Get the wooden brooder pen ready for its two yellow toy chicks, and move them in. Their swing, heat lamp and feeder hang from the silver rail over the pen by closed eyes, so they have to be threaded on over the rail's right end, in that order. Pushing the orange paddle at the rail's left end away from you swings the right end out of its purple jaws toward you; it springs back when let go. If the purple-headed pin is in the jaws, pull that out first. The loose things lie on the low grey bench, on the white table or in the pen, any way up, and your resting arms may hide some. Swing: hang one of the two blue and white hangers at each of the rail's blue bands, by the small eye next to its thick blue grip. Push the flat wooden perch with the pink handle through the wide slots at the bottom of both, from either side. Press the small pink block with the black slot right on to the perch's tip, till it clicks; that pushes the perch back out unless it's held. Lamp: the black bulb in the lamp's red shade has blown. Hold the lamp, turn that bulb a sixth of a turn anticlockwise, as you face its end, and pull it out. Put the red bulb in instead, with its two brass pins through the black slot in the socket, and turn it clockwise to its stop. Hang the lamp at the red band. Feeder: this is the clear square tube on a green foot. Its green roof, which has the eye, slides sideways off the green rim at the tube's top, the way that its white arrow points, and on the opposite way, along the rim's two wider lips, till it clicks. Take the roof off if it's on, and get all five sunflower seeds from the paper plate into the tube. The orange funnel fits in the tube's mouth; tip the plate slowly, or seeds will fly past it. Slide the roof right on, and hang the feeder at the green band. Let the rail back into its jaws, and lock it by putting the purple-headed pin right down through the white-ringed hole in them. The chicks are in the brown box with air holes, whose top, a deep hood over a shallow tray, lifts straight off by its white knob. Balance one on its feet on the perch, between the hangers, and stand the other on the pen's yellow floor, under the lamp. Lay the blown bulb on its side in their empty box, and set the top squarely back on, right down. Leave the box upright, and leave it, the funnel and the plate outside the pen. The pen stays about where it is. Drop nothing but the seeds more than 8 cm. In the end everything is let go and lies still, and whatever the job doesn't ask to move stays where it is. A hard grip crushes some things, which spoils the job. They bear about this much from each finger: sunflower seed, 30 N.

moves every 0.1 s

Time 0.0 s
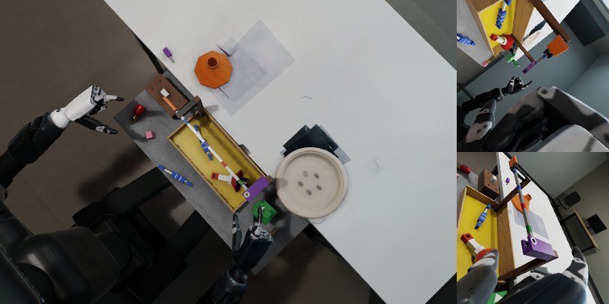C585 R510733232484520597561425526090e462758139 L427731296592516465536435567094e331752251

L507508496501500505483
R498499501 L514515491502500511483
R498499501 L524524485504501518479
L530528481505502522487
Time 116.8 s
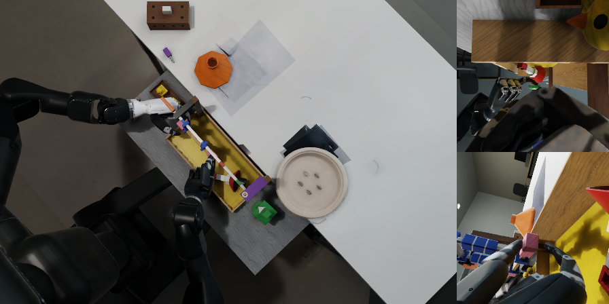C585 R488768271525508596523596486029e483746173 L466767294562537431574500567033e363725306

R499496502 L500498511502497500500
R499495502 L500499509
R500496502 L500500505
R500496501 L500500503
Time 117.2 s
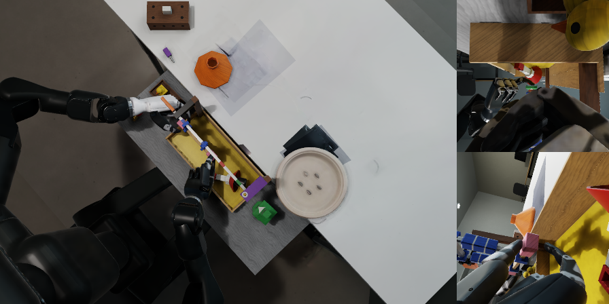C585 R487768271525508597523596486029e483746173 L466767296563538433573499568034e363725306

R500496501
R500496502
R501497502
R500497502
R500497501
R501498501
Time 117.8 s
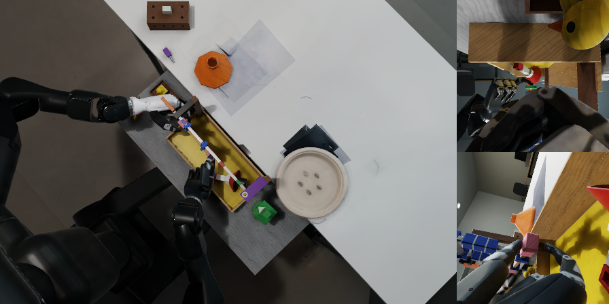C585 R487768271525508597523596486029e483746173 L466767296564538433573499569034e363725306

R501498501
hold
hold
hold
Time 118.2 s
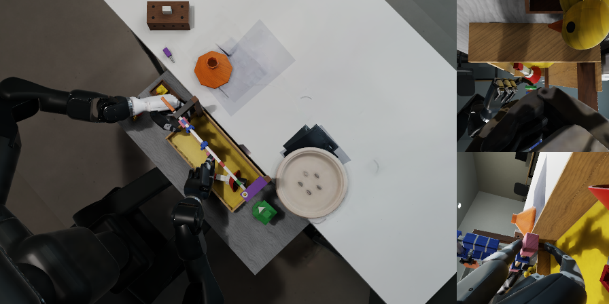C585 R487768272525507597523596487029e483746173 L466767296564538433573499569034e363724306

hold
L495492504
L491484508
L483485511
L479489511500501499500
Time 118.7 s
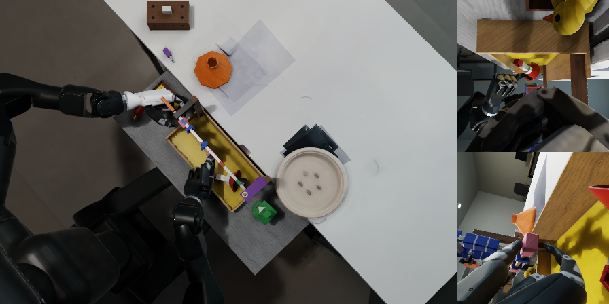C585 R487768272525507597523596487029e483746173 L462762300564538434572498569034e358721308

L467497510500502499500
L456504510501501499500
L446508513505501499500
L441509514508502498500
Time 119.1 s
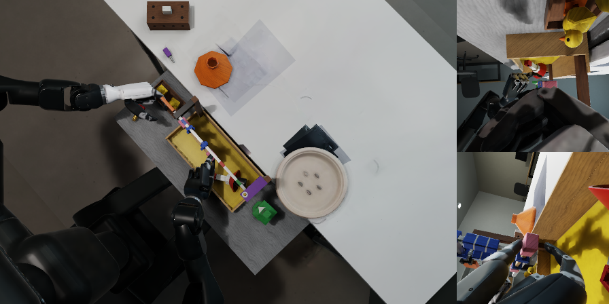C585 R487768272525507597523596487029e483746173 L446761304564538433574492567034e347715307

L461505506518506499500
L483503497528510501500
L506495488531512499500
L516492485531513498500
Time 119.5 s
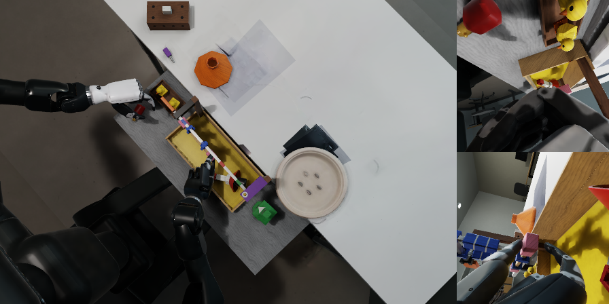C585 R487768272525507597523596487029e483746173 L440762304556563446582469548034e341711307

L518492484531513499500
L519492484530513499500
L519492484530514499500
L518493484531514499500e515508502
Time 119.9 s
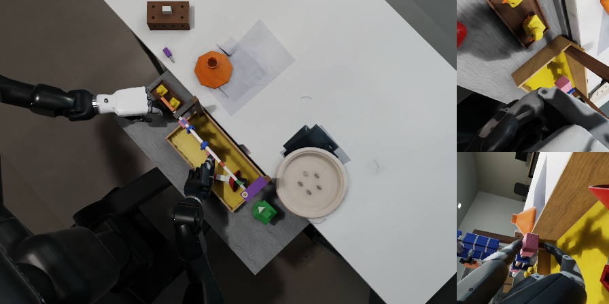C585 R487768272525507597523596487029e483746173 L447759300548583472588454513034e347711309

L517493485528512499500e513510500
L516493485524510499500
L515494486526510499500
L517493485528512499500e515511499
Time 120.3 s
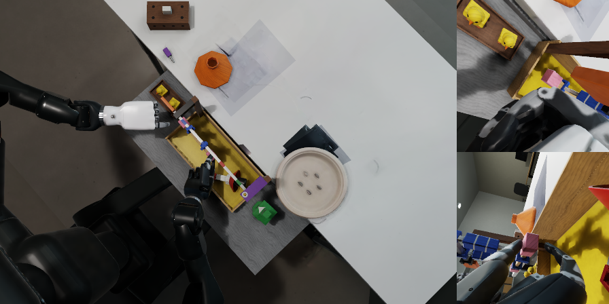C585 R487768272525507597523596487029e483746173 L452757295546589500587455480034e352713310

L517493484529513499500e515515497
L518493484529513499500
L517495483530513500500
L517495482531513500500e521511499
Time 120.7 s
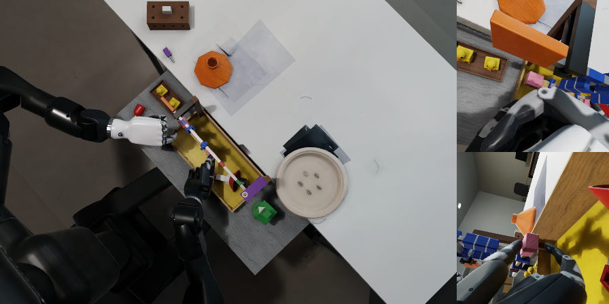C585 R487768272525507597523596487029e483746173 L459754291549581531580472447034e359716310

L517494482531514500500e520511498
L518494483530513499500
L516495488531513498500
L516494490531513497500
